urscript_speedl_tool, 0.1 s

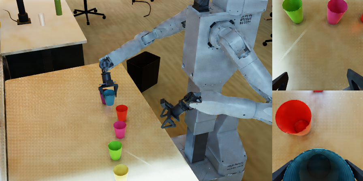R -170 1180 1656, 17 82 -54, -96 1 -29, 76. L 145 1112 1328, -69 72 3, 4 -1 100, 89. Base. Head 0 55. Camera 1306, 0 56 83, 100 0 0

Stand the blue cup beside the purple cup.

speedl(in_tool([-0.102, 0.002, 0.160, 0.03, -0.10, 0.04]), a=5) # right
rq_move(56) # right
speedl(in_tool([0.000, 0.000, 0.000, 0.00, 0.00, 0.00]), a=5) # left
rq_move(3) # left
set_base([0.000, 0.000, 0.00])
set_head([0.00, 0.00])
